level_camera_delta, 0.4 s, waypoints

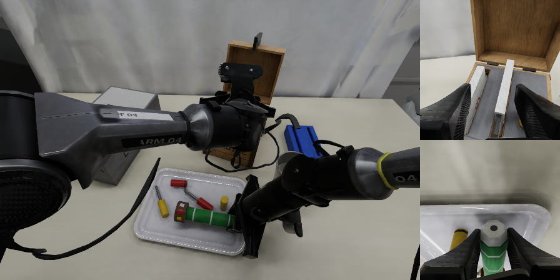R 60 459 179, -42 91 7, -17 0 -99, 28. L 67 305 418, 5 46 89, 99 8 -10, 49. Camera 492, 1 73 68, 100 -1 0

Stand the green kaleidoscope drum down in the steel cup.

R520421516522487498472 L378490538476479521492
